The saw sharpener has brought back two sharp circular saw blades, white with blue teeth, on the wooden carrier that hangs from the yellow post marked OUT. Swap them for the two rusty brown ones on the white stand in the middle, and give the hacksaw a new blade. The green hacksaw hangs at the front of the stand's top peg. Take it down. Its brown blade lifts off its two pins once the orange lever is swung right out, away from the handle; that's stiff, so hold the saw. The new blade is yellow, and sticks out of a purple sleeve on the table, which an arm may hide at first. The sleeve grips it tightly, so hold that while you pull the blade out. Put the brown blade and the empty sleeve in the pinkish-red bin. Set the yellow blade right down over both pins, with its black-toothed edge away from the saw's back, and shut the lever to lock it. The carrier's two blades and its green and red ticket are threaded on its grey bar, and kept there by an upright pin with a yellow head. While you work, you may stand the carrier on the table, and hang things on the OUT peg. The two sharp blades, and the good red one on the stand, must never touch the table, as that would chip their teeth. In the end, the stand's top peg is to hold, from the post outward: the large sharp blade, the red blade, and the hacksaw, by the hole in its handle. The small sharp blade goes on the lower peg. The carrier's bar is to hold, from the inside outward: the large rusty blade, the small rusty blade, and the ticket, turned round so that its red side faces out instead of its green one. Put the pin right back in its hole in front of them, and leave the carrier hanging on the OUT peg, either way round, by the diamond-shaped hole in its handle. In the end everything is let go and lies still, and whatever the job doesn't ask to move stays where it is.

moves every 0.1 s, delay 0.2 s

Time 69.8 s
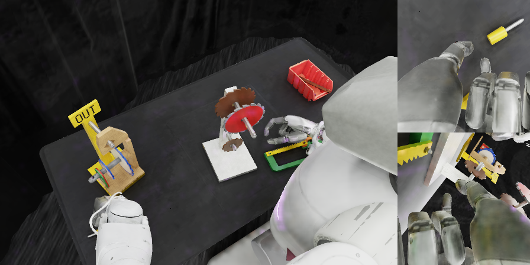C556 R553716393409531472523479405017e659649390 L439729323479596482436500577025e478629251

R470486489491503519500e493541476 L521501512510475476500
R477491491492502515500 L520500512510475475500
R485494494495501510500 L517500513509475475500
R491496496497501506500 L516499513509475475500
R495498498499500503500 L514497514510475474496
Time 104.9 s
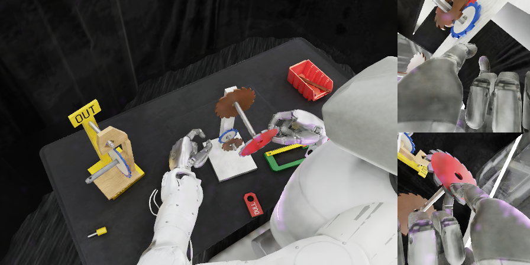C556 R550670363411505454546509412002e680663363 L506709386566536566431494572014e485658271

R540515525500506500500
R537512535500510499500e517468506
R531509543499514498500e512473506
R525506545500514498500
R520505545500513498500
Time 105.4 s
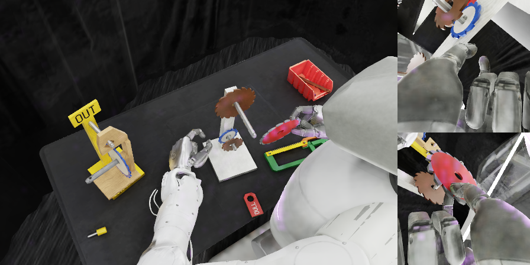C556 R568676379405503469532509406002e688652363 L506709386566536566431494572014e485658271

R516503537500511498500
R513502529500509498500e505502490
R508501519500506499500e504508485
R505501511499504500500
R503501505
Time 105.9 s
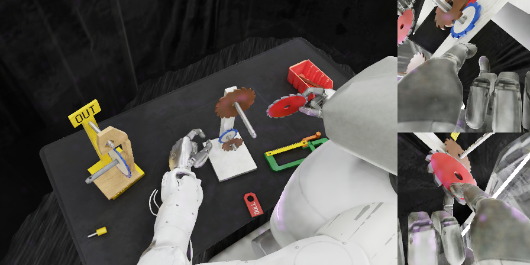C556 R575678398401507487513508401002e691648362 L506709386566536566431494572014e485658271

hold
hold
hold
L500495499500501499500
L500490499501502497500
L500477497501504494500
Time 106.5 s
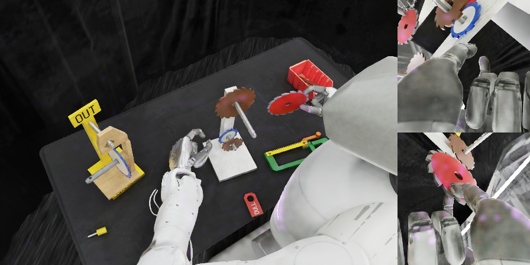C556 R576678399401507489512507401002e691649360 L506709386567535566431495573014e484657271

L501466495502507492500
L499454494503508489500
L500446493503510487500
L499446493503510487500
L500448493503509488500e498494489
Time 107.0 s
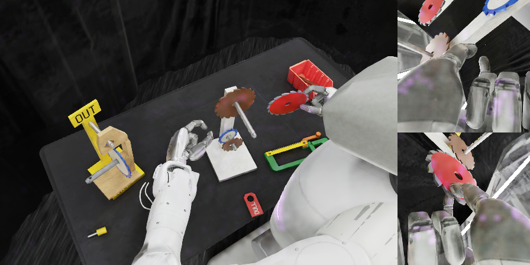C556 R576678399401507489512507401002e691649360 L506688383580520557442503581014e482653267

L502458496502508490500e500499493
L503471498501507491500
L504481500501505494500
L504488501501503497500
L502494501
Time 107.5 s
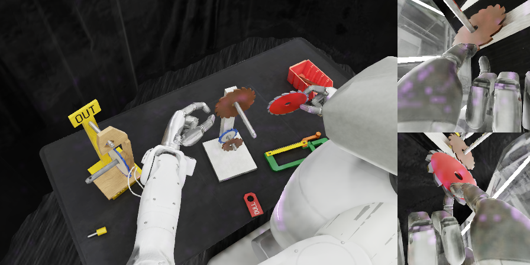C556 R576678399401507489512507401002e691649360 L507668381589503545455509589014e481650264

hold
hold
hold
L506500503
L512500506
L513501507
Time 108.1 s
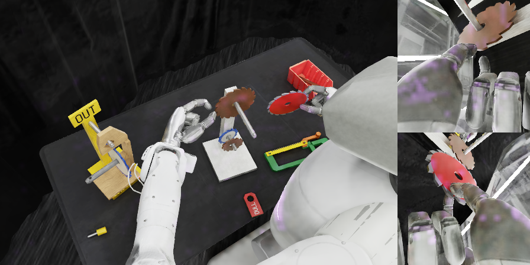C556 R576678399401507489512507401002e691649360 L509667382590501544456509589014e481650265

L512501507
L507501503500500499485
L502501500500500500485e503508498
Le503508498
hold
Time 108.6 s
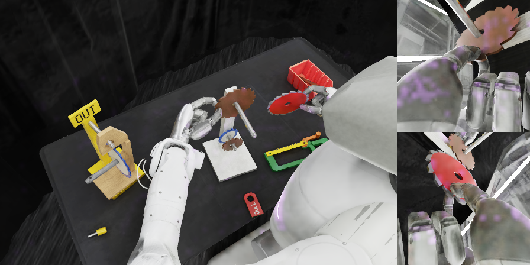C556 R576678399401507489512507401002e691649360 L513667385590501544456509589003e481651266

L501498498
L502495497
L503496491
L505499484
L506500480
